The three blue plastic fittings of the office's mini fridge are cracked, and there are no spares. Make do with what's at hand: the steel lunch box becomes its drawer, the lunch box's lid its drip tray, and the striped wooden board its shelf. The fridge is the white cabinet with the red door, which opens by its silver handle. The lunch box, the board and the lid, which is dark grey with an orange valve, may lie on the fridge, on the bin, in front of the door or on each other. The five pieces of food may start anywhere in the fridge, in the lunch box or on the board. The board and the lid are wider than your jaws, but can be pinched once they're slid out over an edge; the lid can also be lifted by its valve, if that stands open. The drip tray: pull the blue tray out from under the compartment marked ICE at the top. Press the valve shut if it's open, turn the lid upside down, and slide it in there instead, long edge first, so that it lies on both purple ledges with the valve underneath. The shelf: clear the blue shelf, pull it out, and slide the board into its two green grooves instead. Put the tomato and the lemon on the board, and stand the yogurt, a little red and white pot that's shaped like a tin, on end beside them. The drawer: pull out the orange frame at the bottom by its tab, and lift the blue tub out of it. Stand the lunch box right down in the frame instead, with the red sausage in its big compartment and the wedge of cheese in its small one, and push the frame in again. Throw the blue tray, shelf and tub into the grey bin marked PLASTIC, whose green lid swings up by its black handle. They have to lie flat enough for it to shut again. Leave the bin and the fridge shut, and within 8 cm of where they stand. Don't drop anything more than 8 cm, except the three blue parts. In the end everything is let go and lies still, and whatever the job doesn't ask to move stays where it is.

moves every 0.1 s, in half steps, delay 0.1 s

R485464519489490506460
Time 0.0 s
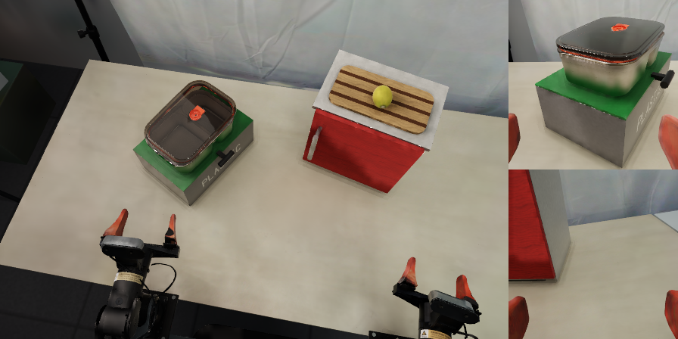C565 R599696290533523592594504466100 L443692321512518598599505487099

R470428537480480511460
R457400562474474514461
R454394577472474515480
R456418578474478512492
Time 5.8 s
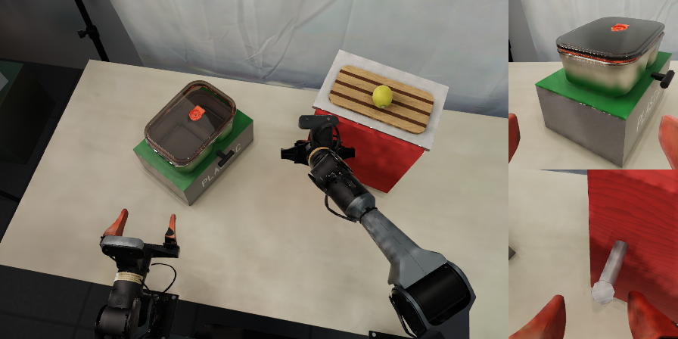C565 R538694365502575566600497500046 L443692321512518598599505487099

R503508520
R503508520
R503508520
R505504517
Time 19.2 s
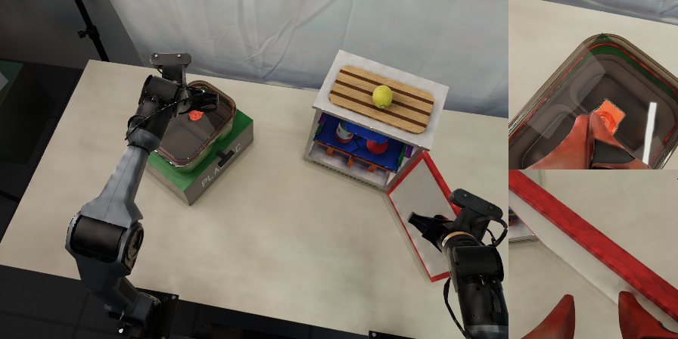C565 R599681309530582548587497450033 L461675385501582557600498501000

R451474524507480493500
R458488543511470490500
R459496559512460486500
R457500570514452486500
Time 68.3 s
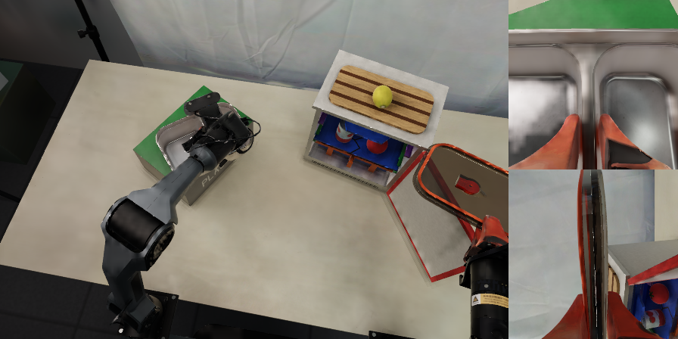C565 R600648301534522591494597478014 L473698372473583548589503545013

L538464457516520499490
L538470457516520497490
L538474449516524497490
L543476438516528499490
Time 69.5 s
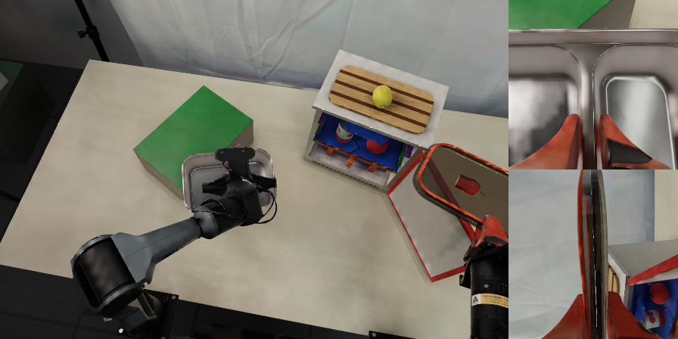C565 R600648301534522591494597478014 L492702345494579561600503506013

L544502462507524493490
L544504462507524493490
L546508458505526493490
L550518449503530493490
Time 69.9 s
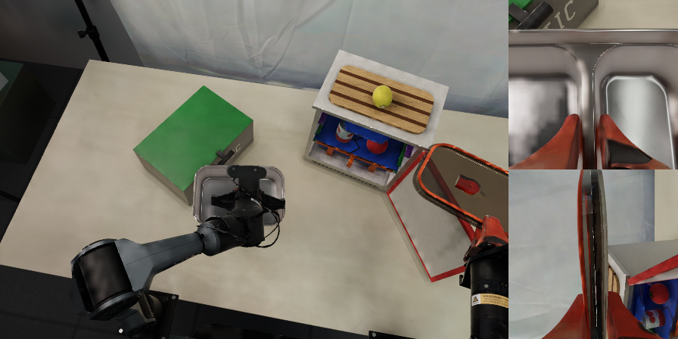C565 R600648301534522591494597478014 L499707337503579561600503492013

L542510461503524493490
L540510457503524493490
L541516451503524493490
L543524440501528496490
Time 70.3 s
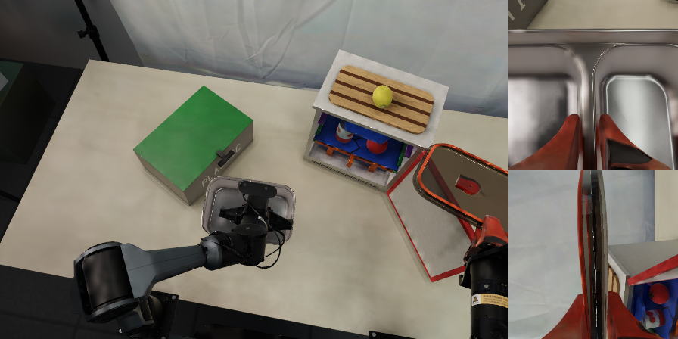C565 R600648301534522591494597478014 L505712329512580558598502478013

L533516454501522494490
L530518450499524496490
L529522443497526496490
L529528432497528496490
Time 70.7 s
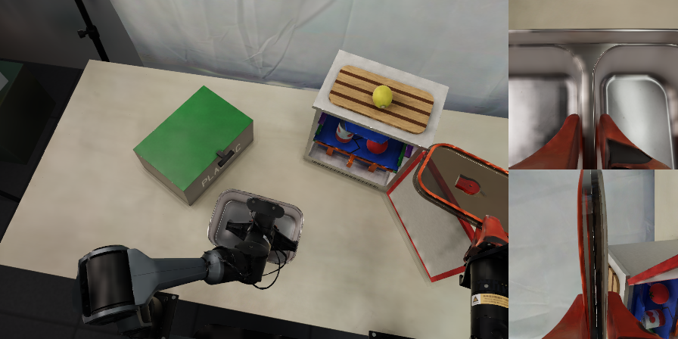C565 R600648301534522591494597478014 L509717319520582554594501465013

L524520447497522496490
L520522446497522496490
L519522440495526497490
L514526437496526499490
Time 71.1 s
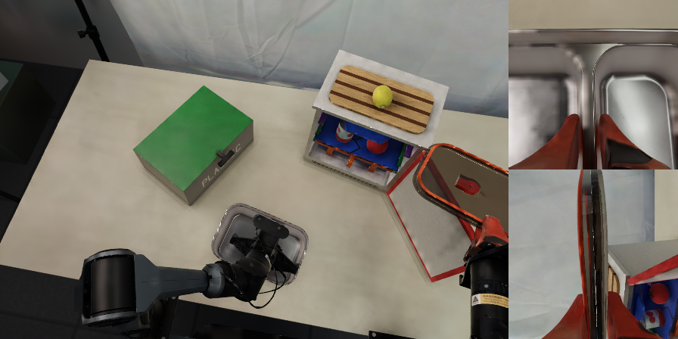C565 R600648301534522591494597478014 L512723309526584548588500453013

L513522443496522499490
L510524464497514496490
L509524480499510496490
L506524489501506496490
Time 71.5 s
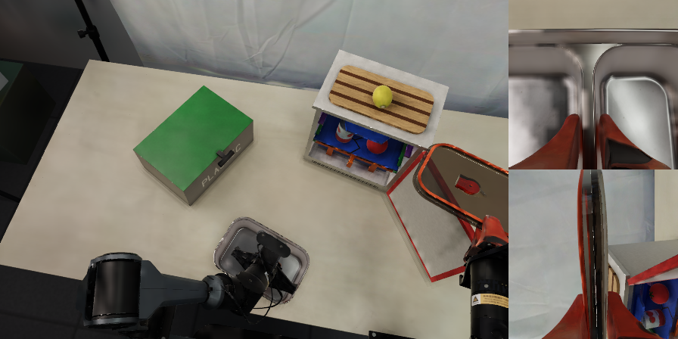C565 R600648301534522591494597478014 L512728302530585543583499445013

L509520492501504496490
L507514493
L507510495
L507508495501504496490
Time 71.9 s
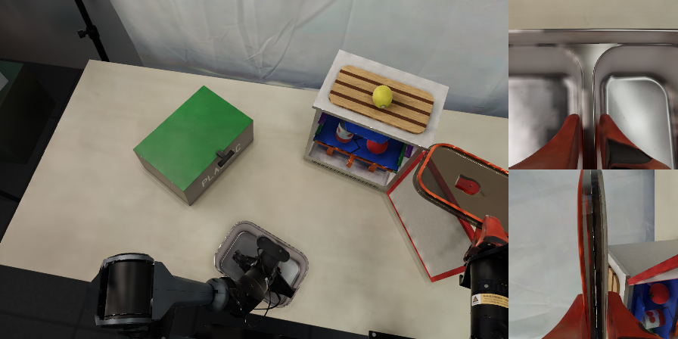C565 R600648301534522591494597478014 L513732301530585543583498444013

L505510495
L503514493
L499514494
L497512494
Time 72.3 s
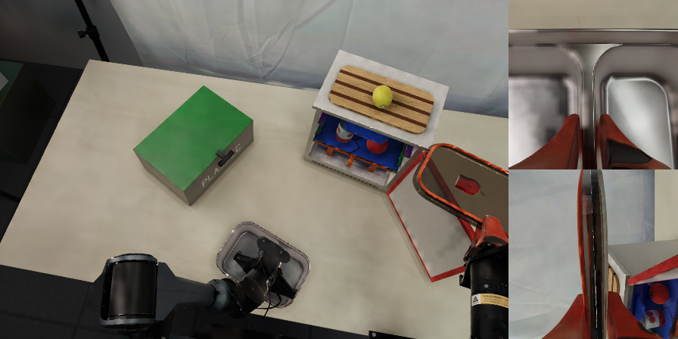C565 R600648301534522591494597478014 L514733301533584544582497443013

L495512493
L493512493
L493512493
L493512493
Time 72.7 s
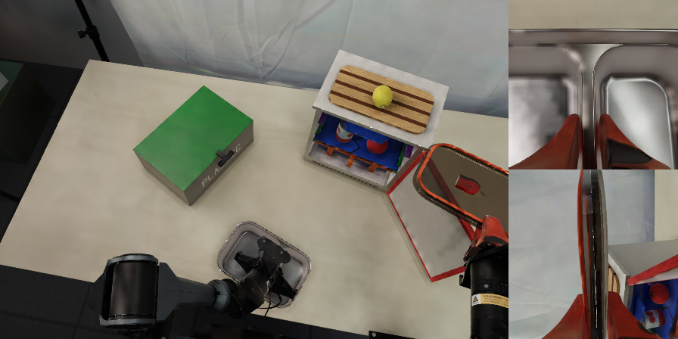C565 R600648301534522591494597478014 L514733301533583544582497443013

L493512493
L493512493
L493512493497502505518
L493512493497502505518
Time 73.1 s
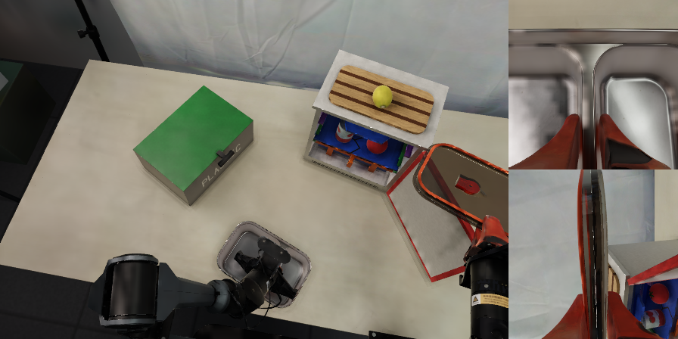C565 R600648301534522591494597478014 L514733301533583544582497443016

L493512495496502503513
hold
L502494502
L505492503
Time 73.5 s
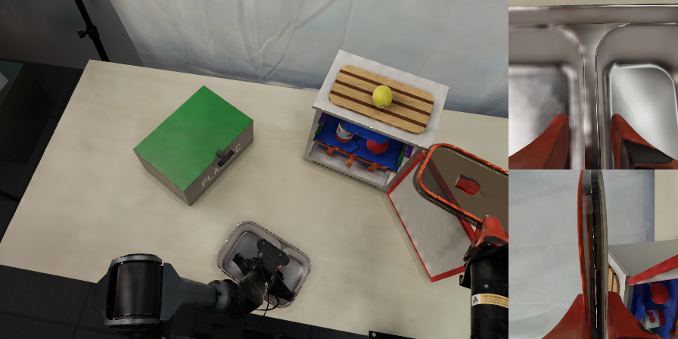C565 R600648301534522591494597478014 L513735300532585542581498442029

L505492503
L489454482
L475414461
L465412473494506499500
L463432498488514498500
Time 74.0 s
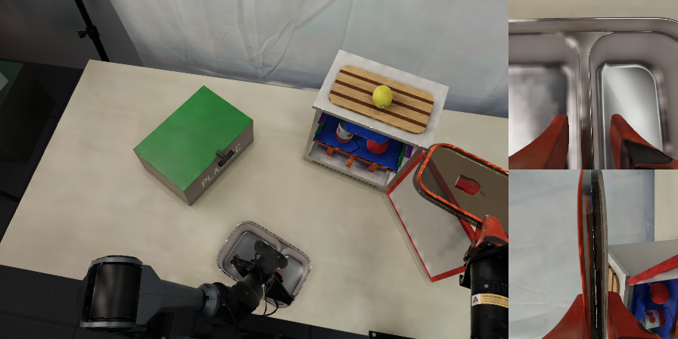C565 R600648301534522591494597478014 L511725296535584541581495441029

L478454536490522487500
L490468562496526478500
L501478555500522478500
L505472558508518476500
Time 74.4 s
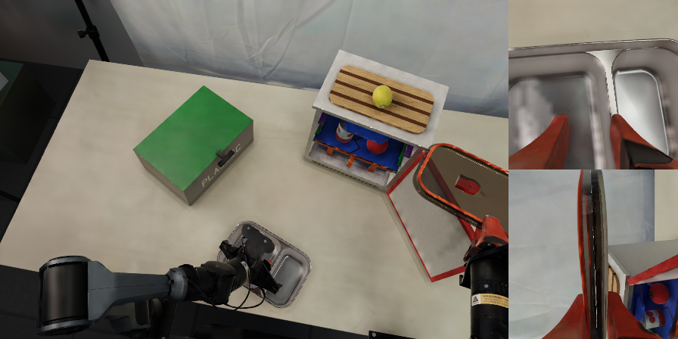C565 R600648301534522591494597478014 L507719304545583533573487433029

L503464564516512473500
L501462565518510473500
L505452566523508468500
L511442569526506463500
